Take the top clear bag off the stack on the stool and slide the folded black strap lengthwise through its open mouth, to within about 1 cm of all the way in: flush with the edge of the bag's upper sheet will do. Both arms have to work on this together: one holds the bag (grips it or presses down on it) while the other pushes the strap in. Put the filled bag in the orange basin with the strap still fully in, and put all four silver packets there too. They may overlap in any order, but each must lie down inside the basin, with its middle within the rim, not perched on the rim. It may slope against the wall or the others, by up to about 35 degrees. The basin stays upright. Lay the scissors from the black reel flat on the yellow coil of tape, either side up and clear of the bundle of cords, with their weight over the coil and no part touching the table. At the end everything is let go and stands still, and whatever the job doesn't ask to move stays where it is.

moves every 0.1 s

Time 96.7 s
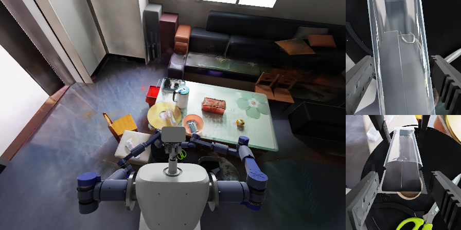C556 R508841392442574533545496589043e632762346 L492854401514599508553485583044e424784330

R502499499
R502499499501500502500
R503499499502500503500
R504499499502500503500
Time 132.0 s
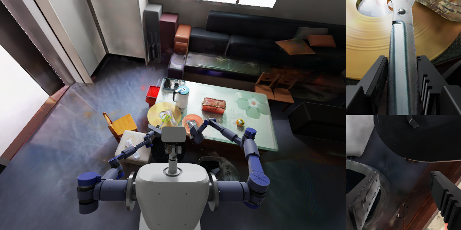C556 R558846404466593485460500592042e637745355 L479862450533564569588505453022e409784331

L470527516495487499490e528499501
L475529506495489499490e525499500
L482527499495492499490e521499499
L488522495495494499490e516499499
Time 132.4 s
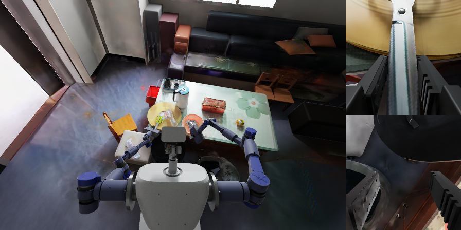C556 R558846404466593485460500592042e637745355 L468874452524569568594501466022e419784331

L495513495497497500490e509500499
L499504498e503500500
hold
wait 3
L500500500500500500526
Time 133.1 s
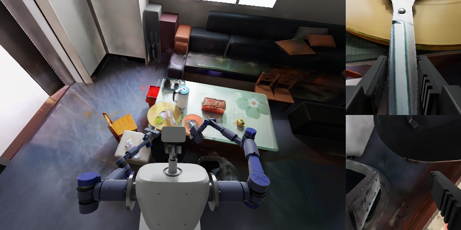C556 R558846404466593485460500592042e637745355 L468876451522571567595501468024e421784331

L500500500500500500526
L500500500500500500521
hold
hold
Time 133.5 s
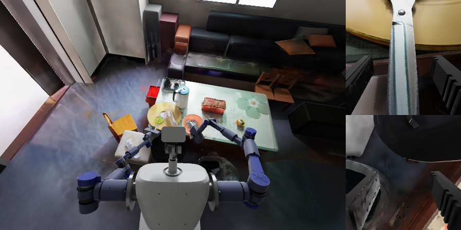C556 R558846404466593485460500592042e637745355 L468876451522571567595501468047e420784331

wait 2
L499496499
L498491497
L496490496
L495491496
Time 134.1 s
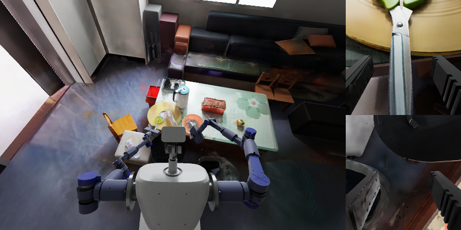C556 R558846404466593485460500592042e637745355 L468872451523570568594501467047e416785329

L497490496
L497490495
L496491493
L496492491
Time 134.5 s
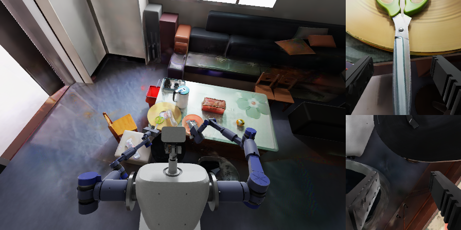C556 R558846404466593485460500592042e637745355 L467867449523570568594501467047e410787327

L496492491
L496492491
L496492491
L496491490
